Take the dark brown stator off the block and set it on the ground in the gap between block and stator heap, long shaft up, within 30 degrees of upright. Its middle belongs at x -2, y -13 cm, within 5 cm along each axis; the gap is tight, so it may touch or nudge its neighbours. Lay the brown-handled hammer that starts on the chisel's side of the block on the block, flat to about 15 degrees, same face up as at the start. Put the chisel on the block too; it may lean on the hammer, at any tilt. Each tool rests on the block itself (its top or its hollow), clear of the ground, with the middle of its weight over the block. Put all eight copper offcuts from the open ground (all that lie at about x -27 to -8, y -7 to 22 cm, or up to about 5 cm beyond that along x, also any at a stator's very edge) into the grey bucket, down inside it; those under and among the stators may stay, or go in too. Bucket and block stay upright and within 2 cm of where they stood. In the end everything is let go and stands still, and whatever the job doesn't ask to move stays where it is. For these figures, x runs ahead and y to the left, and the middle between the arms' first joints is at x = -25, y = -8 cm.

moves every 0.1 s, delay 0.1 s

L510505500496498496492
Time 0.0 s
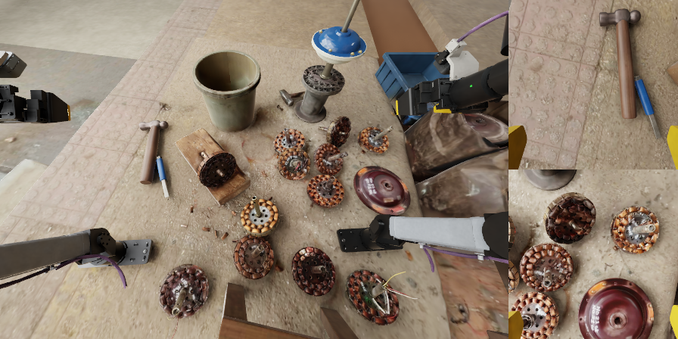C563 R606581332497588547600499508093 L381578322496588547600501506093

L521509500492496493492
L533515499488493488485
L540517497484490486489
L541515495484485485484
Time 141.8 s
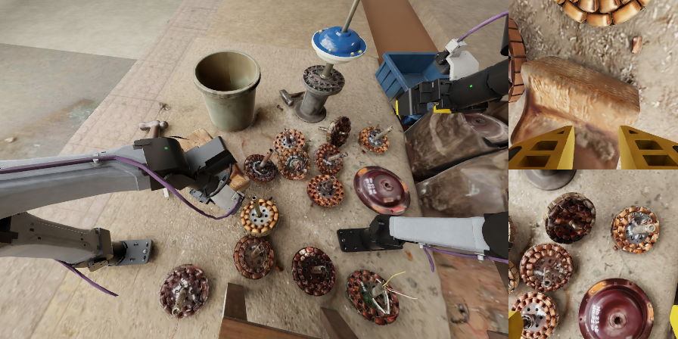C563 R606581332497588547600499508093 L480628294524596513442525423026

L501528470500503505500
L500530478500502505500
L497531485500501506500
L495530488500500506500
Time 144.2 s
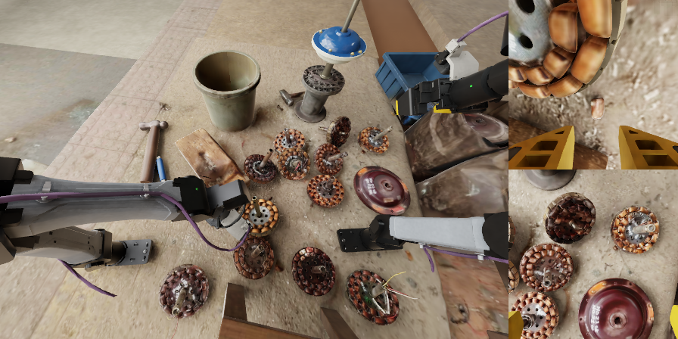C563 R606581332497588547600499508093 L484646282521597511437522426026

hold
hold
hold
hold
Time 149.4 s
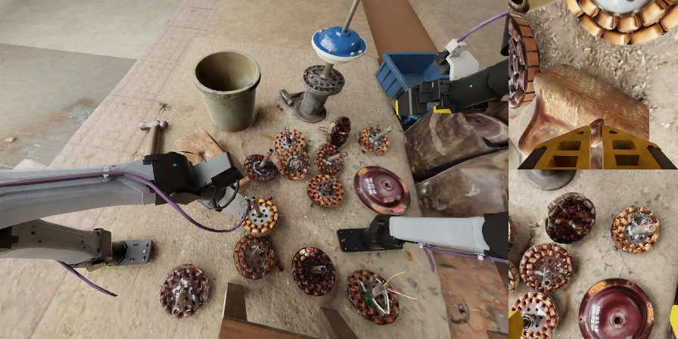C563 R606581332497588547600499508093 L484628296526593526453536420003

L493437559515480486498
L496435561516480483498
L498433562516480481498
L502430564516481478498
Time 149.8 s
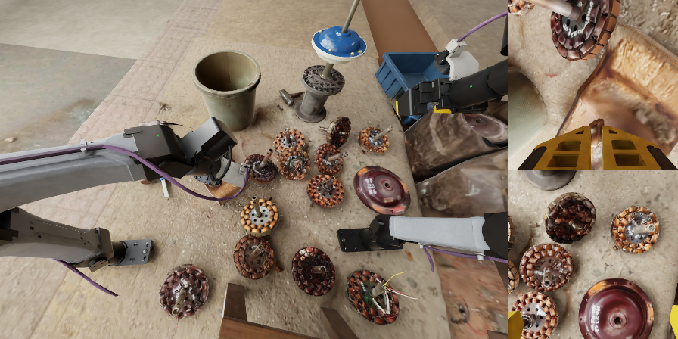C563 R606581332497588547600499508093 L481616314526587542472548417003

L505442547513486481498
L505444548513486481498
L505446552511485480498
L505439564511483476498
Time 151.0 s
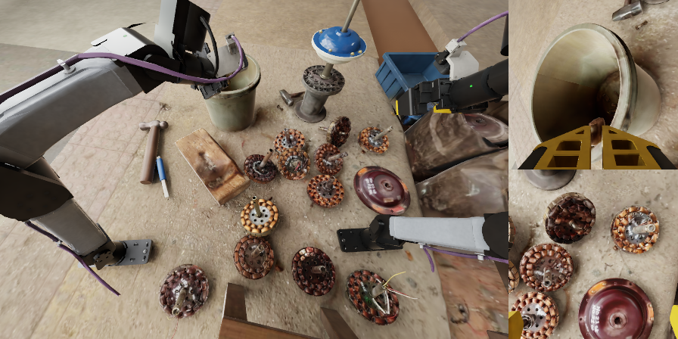C563 R606581332497588547600499508093 L480578365534559573542560432003

L498483536491489479498
L495497534489488478498
L493510529488487477498
L492524522486487477498
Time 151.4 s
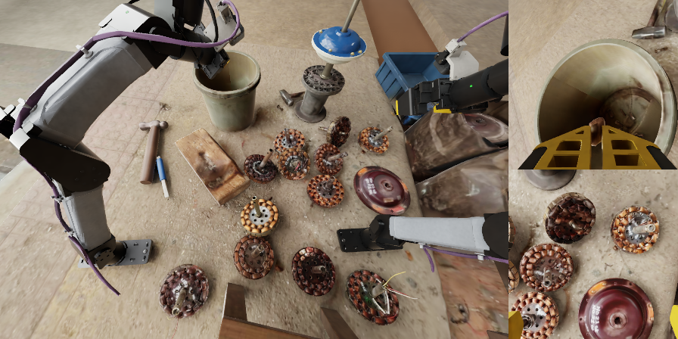C563 R606581332497588547600499508093 L479575378535557574561546436003

L494527521487487477498
L499518516491491482498
L502515518494492482498
L503510519496493482498
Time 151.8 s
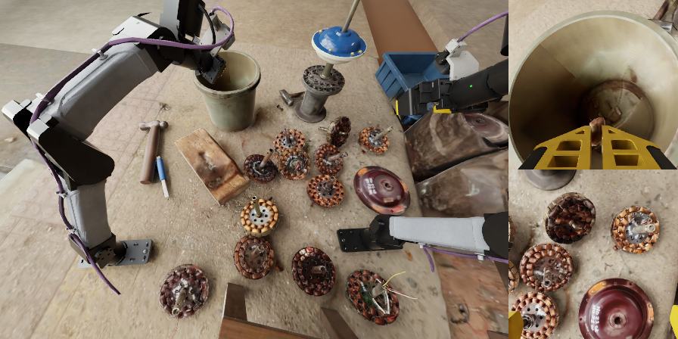C563 R606581332497588547600499508093 L475586383533564570575527440003

L502508519497493482498
L502504517498494485498
L502504516499495487498
L504502514500496488498
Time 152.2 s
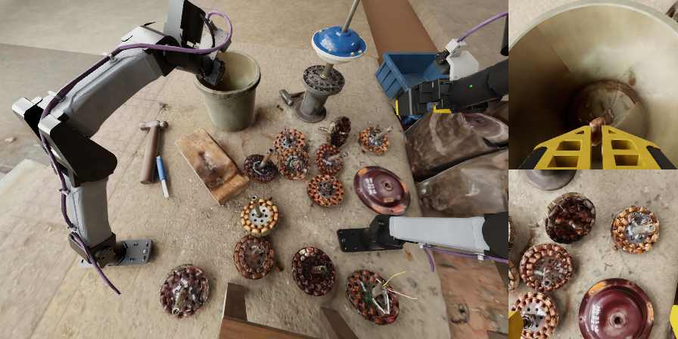C563 R606581332497588547600499508093 L474592386534564569583514445003

L504502513500497489498
L503501513500497490498
L502501513500497491498
L501501512500498491498
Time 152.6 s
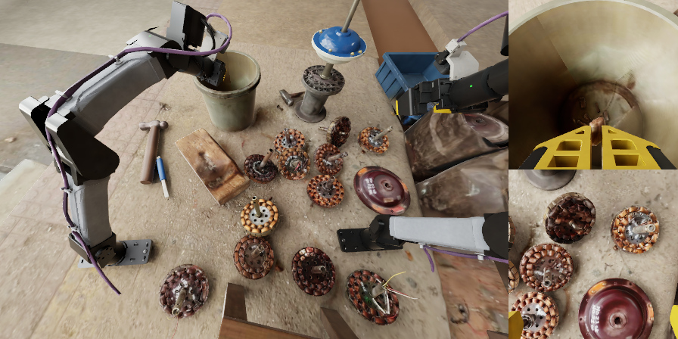C563 R606581332497588547600499508093 L474595388535565568586508449003

L502499512501498492498
L502497510502499492498
L503496510502499493498
L504495508502500494499
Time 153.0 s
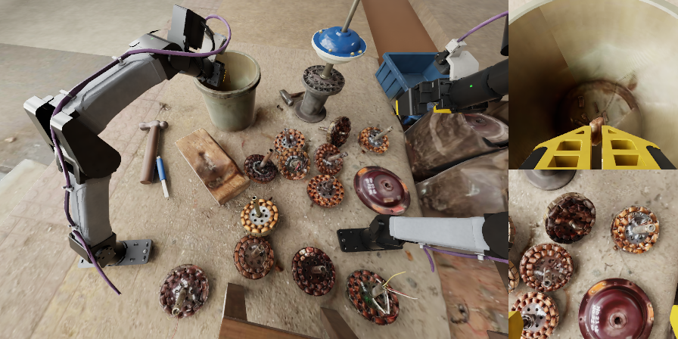C563 R606581332497588547600499508093 L474597389535565568587503452003

L503492508503500495498
L503491507504501495525
L503490507504501495525
L502491506503501496517
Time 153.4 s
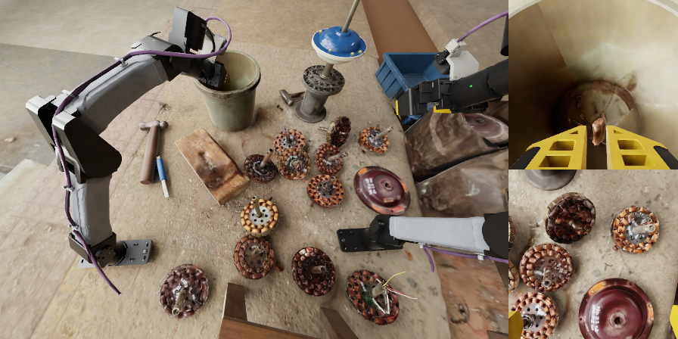C563 R606581332497588547600499508093 L474597390536564568588502452017

L502494504502501498500
L502496502
L502497501
L501496501
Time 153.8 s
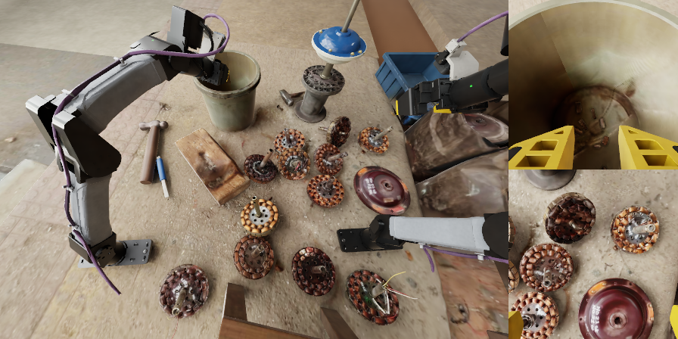C563 R606581332497588547600499508093 L474597391538563568588500452026

L501496501
L501496501
L500497500
hold
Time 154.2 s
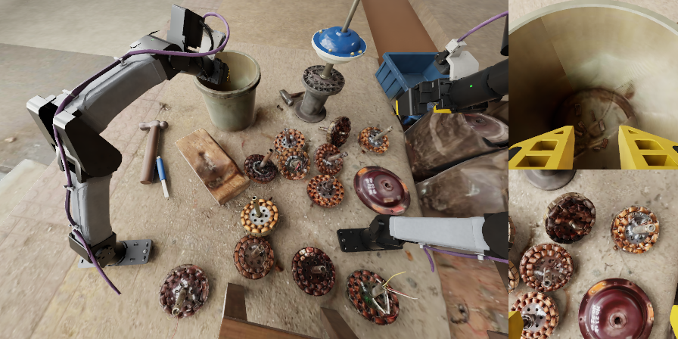C563 R606581332497588547600499508093 L475596392538562569588500452026

hold
hold
L486491496497497499507
L473481493493494497507
L459472488490491495511
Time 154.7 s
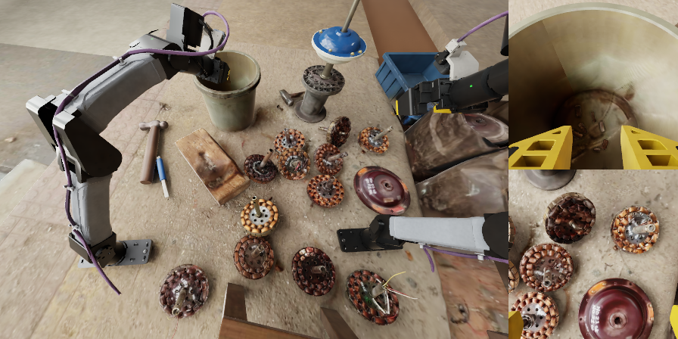C563 R606581332497588547600499508093 L474595392538562569588499452031

L450468484487489494507
L448480478484489496512
L450486472483490497509
L453493468483491498505
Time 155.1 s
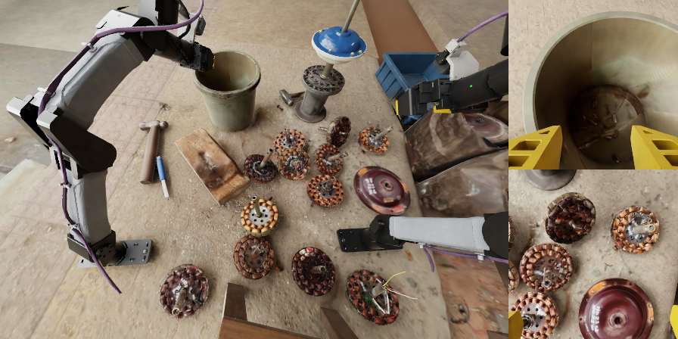C563 R606581332497588547600499508093 L460588393534565568592492462045

L453495465483491498509
L453490464486490498509
L453490464487490498505
L455499465487491499508
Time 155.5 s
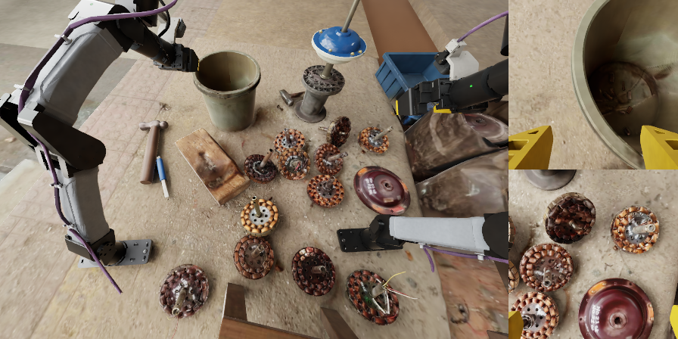C563 R606581332497588547600499508093 L446590388527575561595486474056

L457508466486491500508
L459514466486491501505
L463517467487492502500
L465518467488493502500
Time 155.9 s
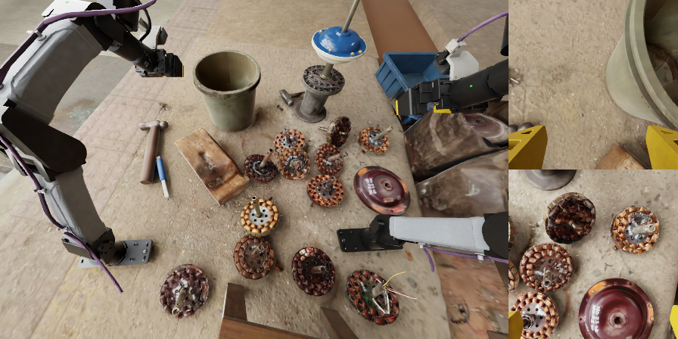C563 R606581332497588547600499508093 L432595383521582554598485485064

L466517468490493502500
L467518470491493502500
L469518473493493503500
L471516478495493503500
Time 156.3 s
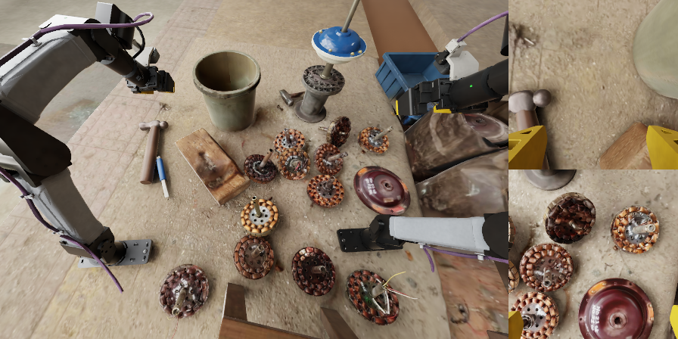C563 R606581332497588547600499508093 L422606376515589543599486494064

L472517479496493504500
L471518480496494505500
L471519480497494505500
L470520481497494506500
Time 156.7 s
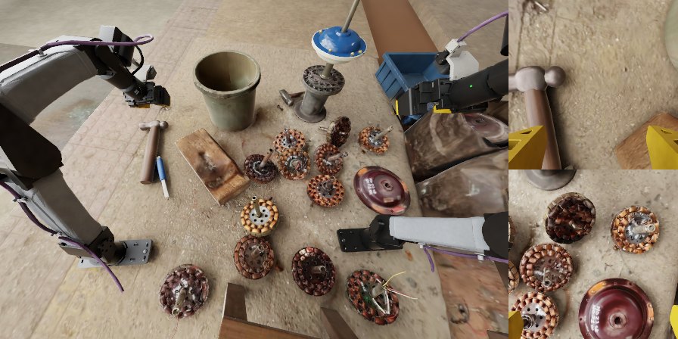C563 R606581332497588547600499508093 L415617371512593535599487500064

L470521481497494507500
L470520483497494507500
L471519483498495508500
L473518485498495507500
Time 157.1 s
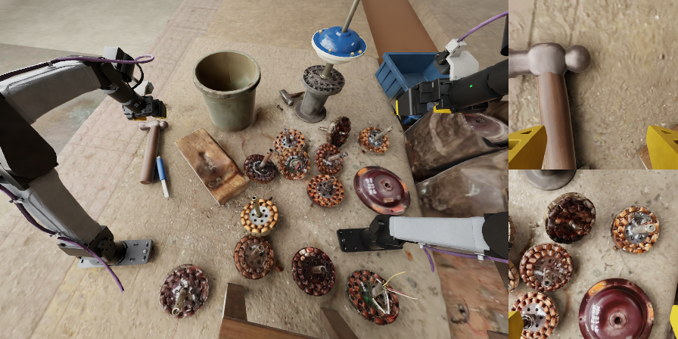C563 R606581332497588547600499508093 L407628367507595529599491507064

L476515485498496507500
L480511487499497507500
L483509488498498506500
L486509489498499506500
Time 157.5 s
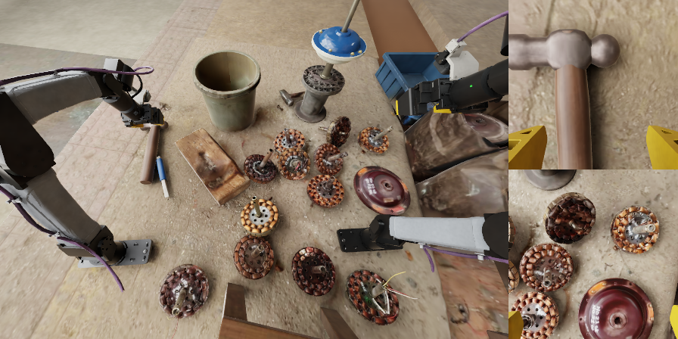C563 R606581332497588547600499508093 L402635366502596528599494511064

L488508490498499505500
L490511489497500505500
L491513488496500504500
L491514489496500504500
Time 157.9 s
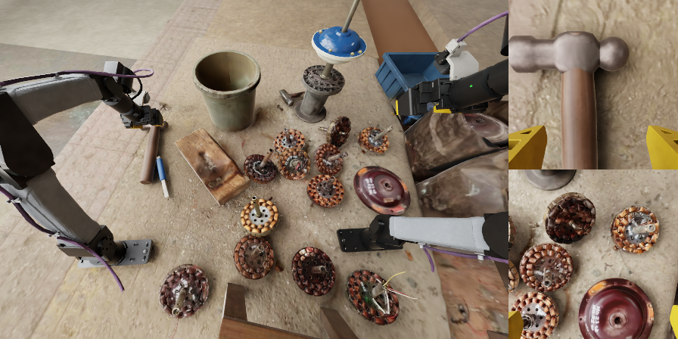C563 R606581332497588547600499508093 L400636366501596529599495512064

L490516488495500504500
L491518487495500504500
L492517486494500504500
L493515486494500504500
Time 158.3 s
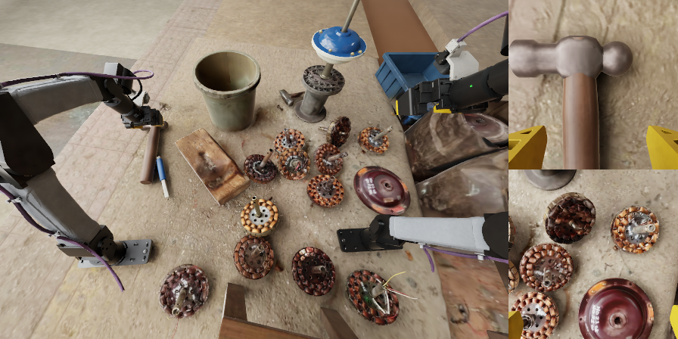C563 R606581332497588547600499508093 L400638367501595530599495513064

L493512486495500504500
L493510486495500504500
L493510486495500504500
L493510486494500504500
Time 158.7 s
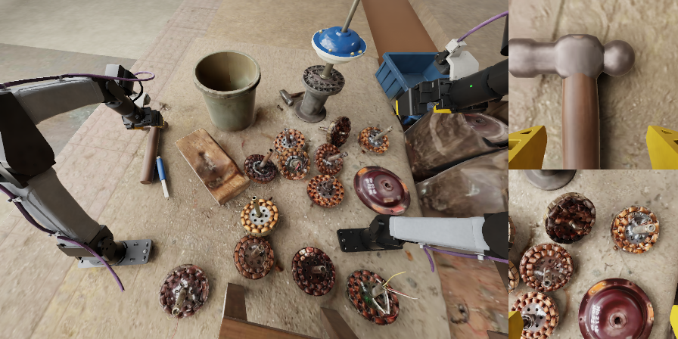C563 R606581332497588547600499508093 L400639367501595530599495513064

L494508487495501504500
L495504491496501503500
L497503492497501502500
L499501494
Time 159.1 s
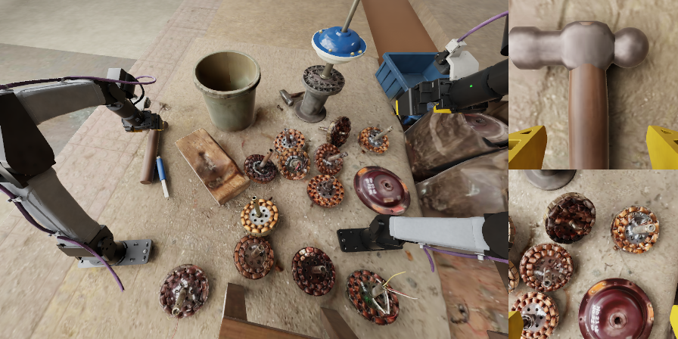C563 R606581332497588547600499508093 L398641365498596528599499512064

L500501495
L501499496
L501498498
L501498499
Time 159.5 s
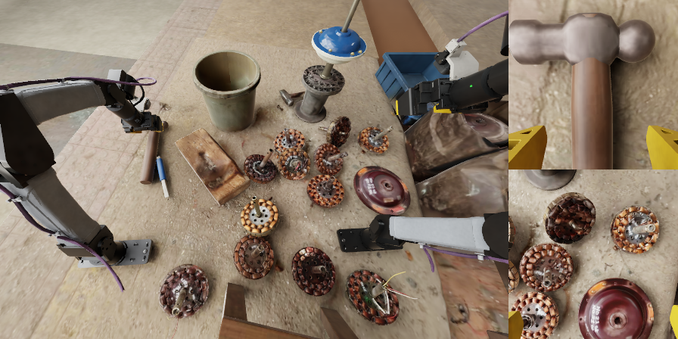C563 R606581332497588547600499508093 L398642364497597526599500512064

L501498500
L501497501
L501497501
L501497501
L501497501
L501497501
L501497501
L501497501
L501498501
L501498501
L501498501
L498507505
L497515508
L497516508
L496521511
L495526512
L495529513
L496525511
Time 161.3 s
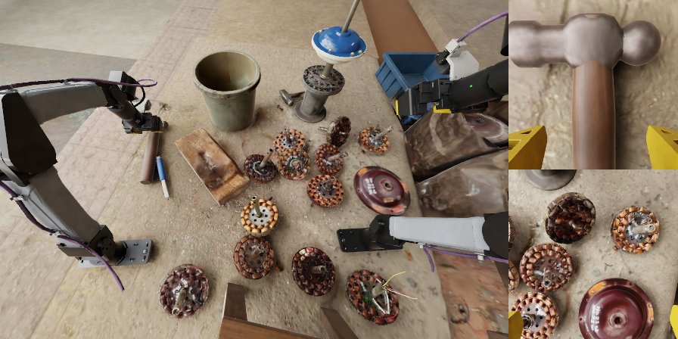C563 R606581332497588547600499508093 L397644364497597525599500512064

L497521511
L498520511
L498522511
L498522509
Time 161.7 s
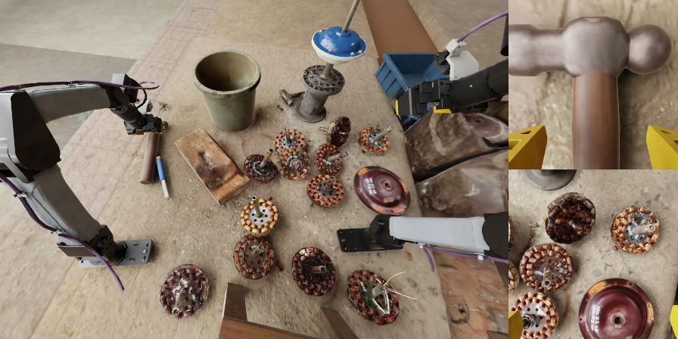C563 R606581332497588547600499508093 L397646366497597526599500512064

L498522509
L498522509
L498520508
L498518507
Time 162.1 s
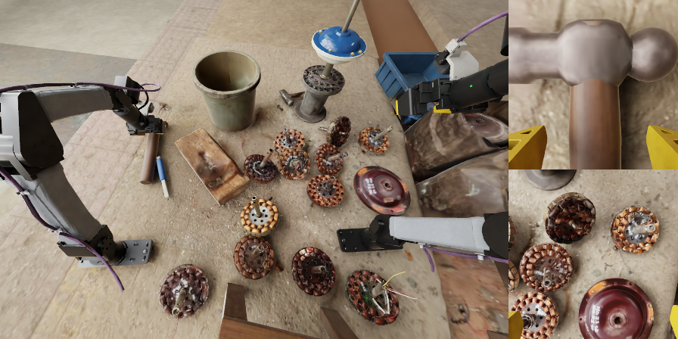C563 R606581332497588547600499508093 L397649367497597526599500512064

L498516506
L498516506
L498516505
L498516505
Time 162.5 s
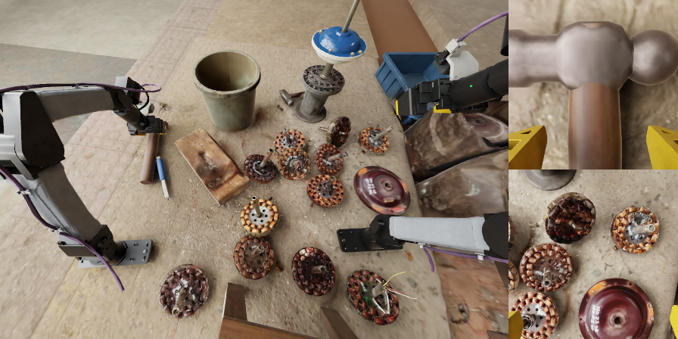C563 R606581332497588547600499508093 L397650367497596526599500512064

L499513504
L499507503
L500501502
hold
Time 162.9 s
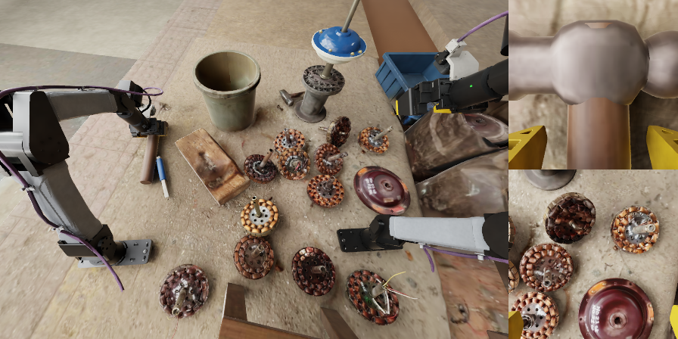C563 R606581332497588547600499508093 L396653368497597525599500512064

hold
hold
hold
L500500499500500499460
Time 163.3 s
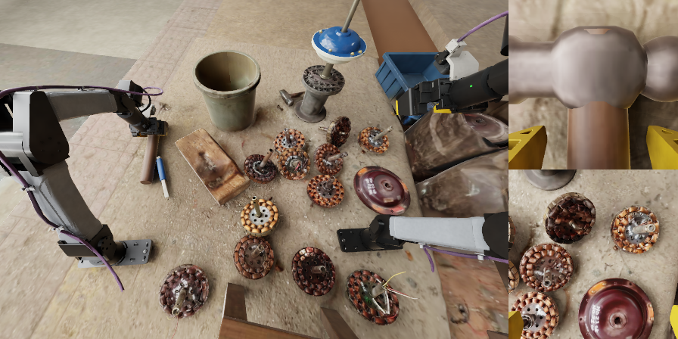C563 R606581332497588547600499508093 L396653368497596526599500512064

L500500499500500499460
L500500499500500499460
L500500499500500500464
L499500499500500500464
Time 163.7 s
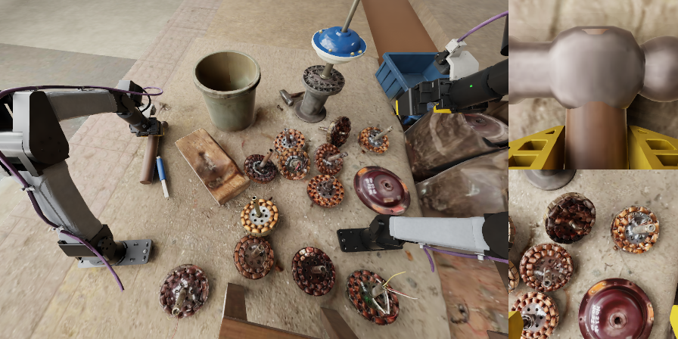C563 R606581332497588547600499508093 L396653368497597526599500512037

L499500499500500500464
L500487499
L500474499
L501451499
L502427499
L502429502
L508411509508497500490
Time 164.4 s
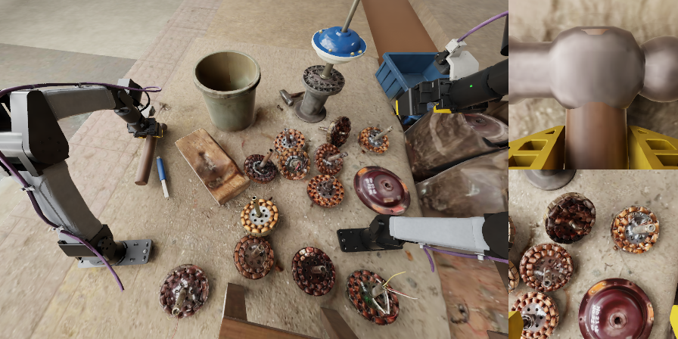C563 R606581332497588547600499508093 L396651364497599516599501512037

L508419515512497500490
L507427516513497500490
L512414512514496500490
L512419510513496500490
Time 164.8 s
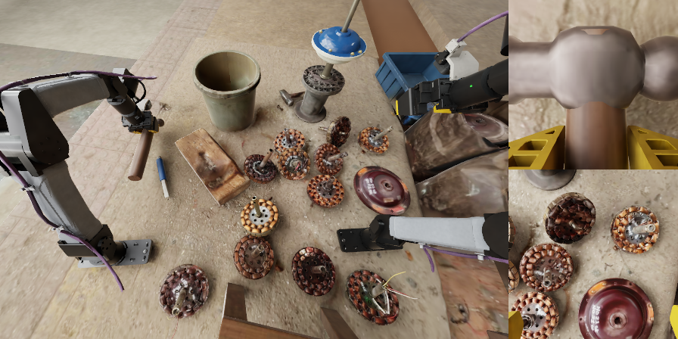C563 R606581332497588547600499508093 L396644364497599513599501513037

L512422512514497500490
L523416508516494501490
L521422505515494501490
L518425506515495501490
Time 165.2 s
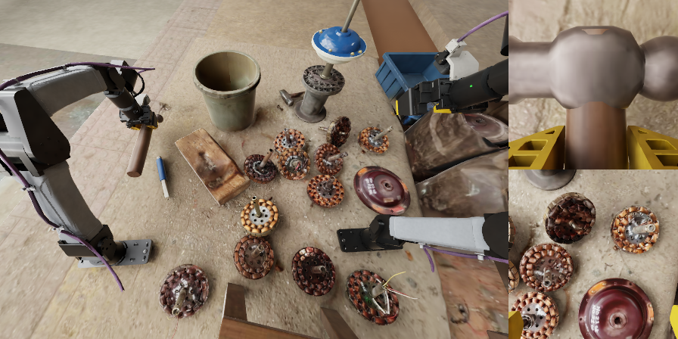C563 R606581332497588547600499508093 L399638364497599511599501516037

L524414502515493501490
L516419504516492502490
L512424505516493502490
L520431499516492502490
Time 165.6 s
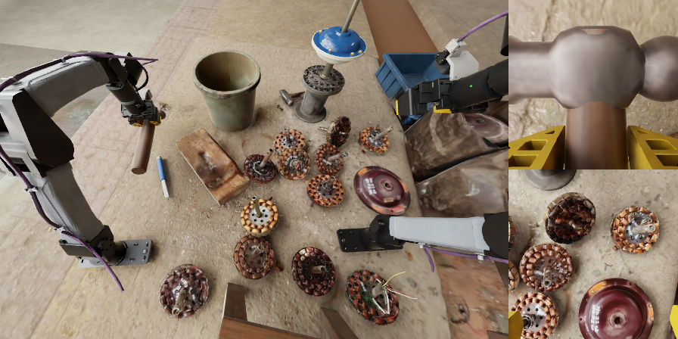C563 R606581332497588547600499508093 L404631363497599511598501520037

L528432493514488503490
L525433495514489503490
L530429494515488502490
L519432498516490501490
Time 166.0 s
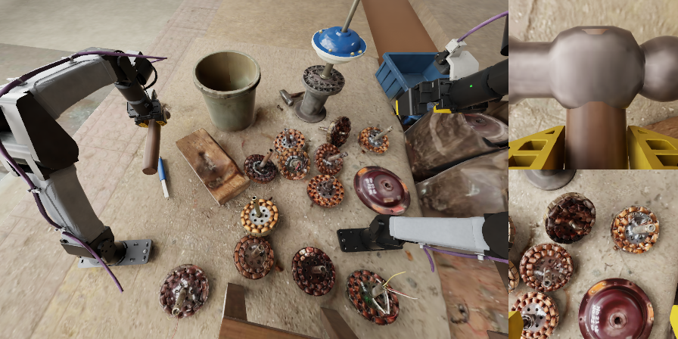C563 R606581332497588547600499508093 L412629360494599509597503525037

L521436495517487502490
L527440490516485503490
L534441486515483503490
L541443483515483502490
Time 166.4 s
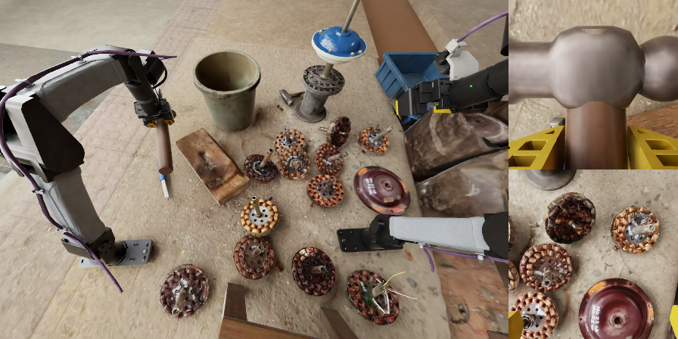C563 R606581332497588547600499508093 L420627358491599509594505534037

L541443482515482501490
L537445484515480502490
L534449484516479501490
L532455484515478501490
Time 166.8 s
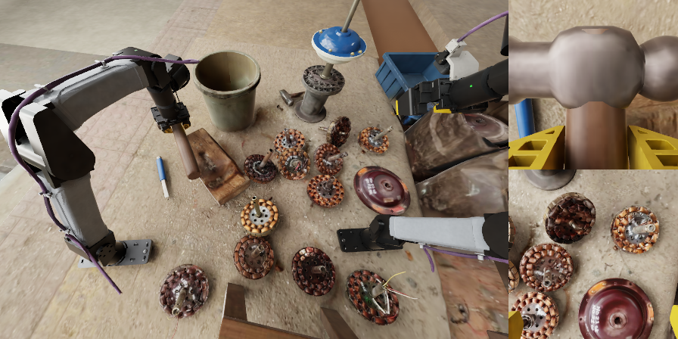C563 R606581332497588547600499508093 L436625352489599510589505545037

L530463483514478501490
L518463488512483501490
L514467491512483503490
L510470494511482504490
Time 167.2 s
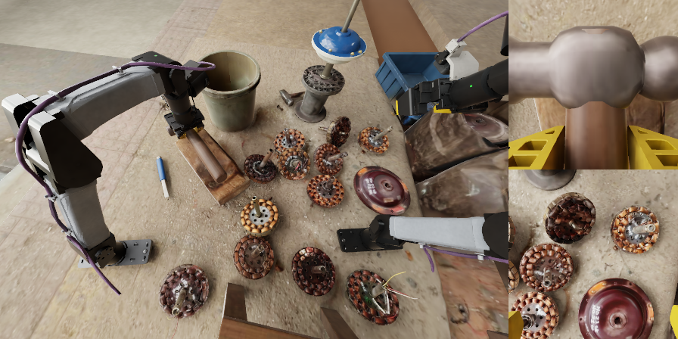C563 R606581332497588547600499508093 L447624346489599512582503557037

L509473494510482505490
L509476494509484505490
L505476494508489505490
L502475495508491505490
